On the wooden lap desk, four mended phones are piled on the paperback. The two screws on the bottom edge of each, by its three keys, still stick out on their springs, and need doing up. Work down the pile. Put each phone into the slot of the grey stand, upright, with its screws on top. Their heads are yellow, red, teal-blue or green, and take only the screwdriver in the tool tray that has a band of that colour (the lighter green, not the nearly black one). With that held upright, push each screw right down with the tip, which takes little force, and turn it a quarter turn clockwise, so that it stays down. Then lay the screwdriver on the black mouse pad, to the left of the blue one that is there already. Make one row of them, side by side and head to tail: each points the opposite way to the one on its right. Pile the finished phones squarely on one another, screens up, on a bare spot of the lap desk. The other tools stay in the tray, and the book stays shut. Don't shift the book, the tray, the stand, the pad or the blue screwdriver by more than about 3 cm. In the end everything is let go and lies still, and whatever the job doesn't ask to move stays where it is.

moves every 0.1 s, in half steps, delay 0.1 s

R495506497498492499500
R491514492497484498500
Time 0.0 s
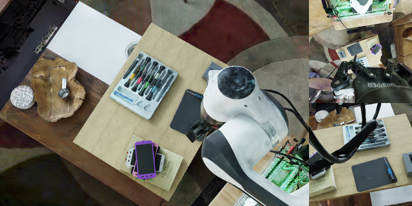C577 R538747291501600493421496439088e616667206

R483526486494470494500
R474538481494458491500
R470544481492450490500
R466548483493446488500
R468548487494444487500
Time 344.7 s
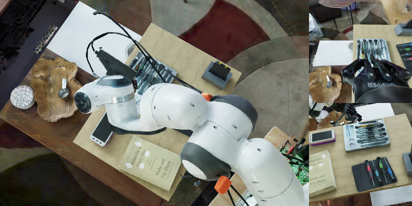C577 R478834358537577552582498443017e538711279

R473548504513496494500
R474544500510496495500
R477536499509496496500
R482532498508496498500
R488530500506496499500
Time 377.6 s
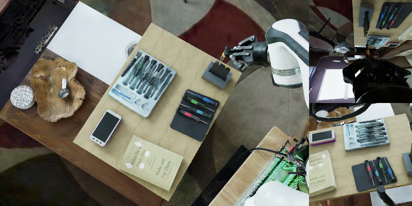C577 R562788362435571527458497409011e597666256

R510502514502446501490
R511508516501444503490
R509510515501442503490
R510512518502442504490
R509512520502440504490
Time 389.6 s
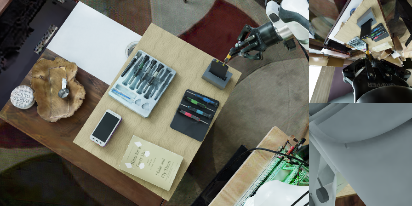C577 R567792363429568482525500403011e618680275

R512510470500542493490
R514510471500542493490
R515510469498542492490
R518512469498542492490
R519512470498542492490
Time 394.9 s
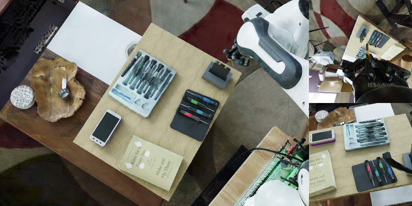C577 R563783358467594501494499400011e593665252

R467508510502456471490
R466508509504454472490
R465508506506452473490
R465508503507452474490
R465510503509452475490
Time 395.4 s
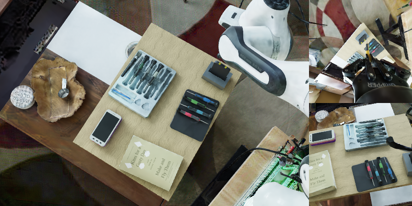C577 R560785357487599495522498402011e594666257

R464512501511450476490
R464512501512448477490
R465514499514446478490
R464516496516446479490
R464520493519444481490
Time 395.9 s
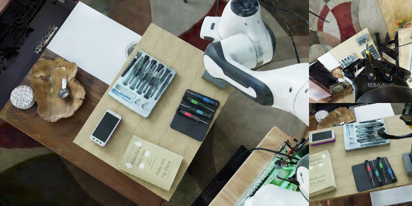C577 R556788356504600499548497413011e592667258

R464522493520442484490
R466522490521440485490
R467520488523440486490
R468518484525440487490
R468516480524440489490
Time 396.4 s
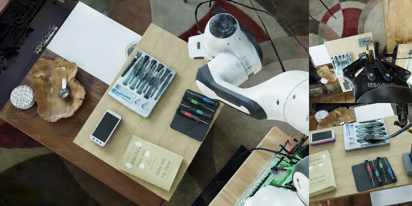C577 R553793354513599510573497432011e590666257

R467516477523438491490
R468516475523438491490
R468518472523438493490
R467520470522438495490
R468520465520436499490
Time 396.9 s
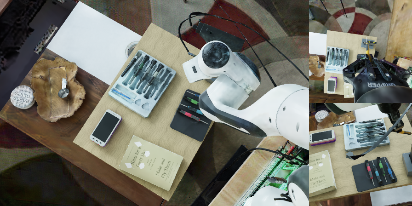C577 R549797350513596525592498460011e587665253

R468520465518436497490
R470522462517436499490
R470524462515436502490
R468526458511438505490
R467528455510438506490
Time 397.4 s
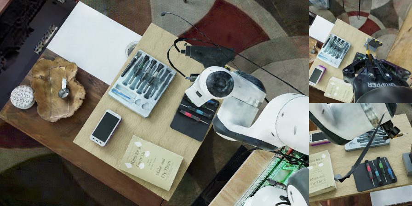C577 R547803345505593536600497495011e587665252

R461532449506438509490
R457538444502438511490
R453542439497440512490
R450542437495440511490e527522558
R446542437492440512490e527526562
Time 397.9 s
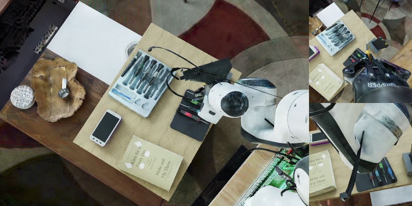C577 R547809337493591540595494531011e592666257

R443542437492440512490
R443544433489438510490
R446548432487438509490
R449552427487438506490
R452554422485436505490
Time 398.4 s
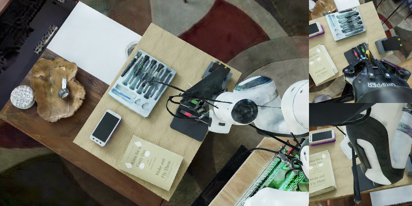C577 R545817329482593533580494560011e596670265

R453558418485436502490
R457562415483436501490
R458566421484442499490
R461570428484448499490e471546564
R463562443487462501490
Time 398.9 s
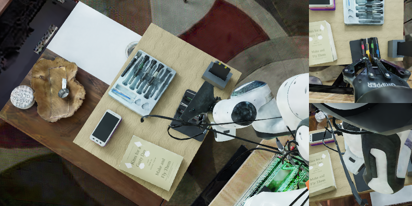C577 R543829318479596520556495583011e597676275

R463552457490472505490
R469542471491482506490
R474536478494486506490
R472530480496490507490
R472524480496490507490
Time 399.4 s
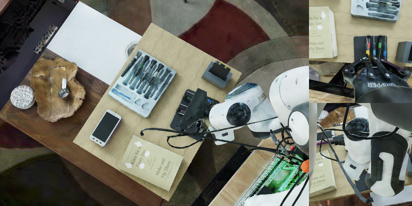C577 R542837314479597515547497588011e597682282

R477526476495492508490
R483530475495494508490
R485538471496494507490
R485542471496496507490
R482536472495496508490
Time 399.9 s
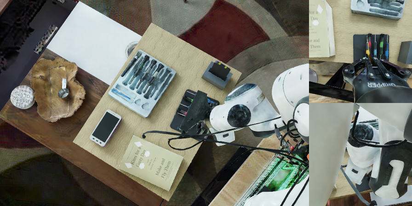C577 R543842314479597515546496589011e601686286

R480534473493496507490
R476530475493494507490
R476528475496494507490
R476526475496494507490
R476520475496494507490
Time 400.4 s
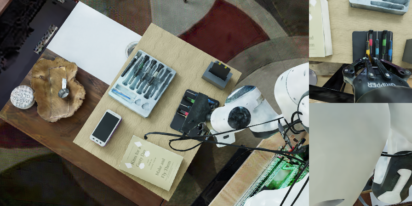C577 R545847313479597515546497589011e605691290

R474518474495494508490
R474518474495494508490
R474516474495494508490
R474512474496494507490
R471510474496494507490
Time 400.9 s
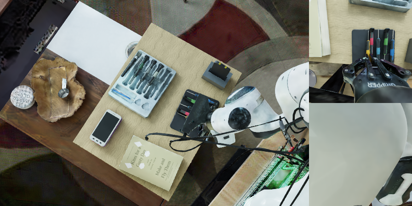C577 R545850313478597514546497589011e607694292

R471506474496496507490
R471506474496496507490
R471504474496494507490
R476504478496496507490
R485504483497496505490
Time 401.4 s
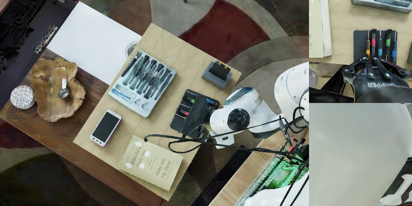C577 R543851312477596514545498589011e607695293

R491504487
R495504490
R495502490
R495502490
R496502491
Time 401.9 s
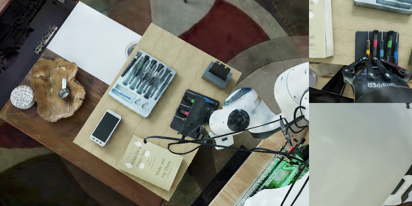C577 R542851311476596513544499590011e608696293

R496502491
R496502491
R496502491
R496502491
R496502491
R496502491
R496502491
R498502492497500501514
R498502492497500501509
R498502492497500501509
hold
R504494505
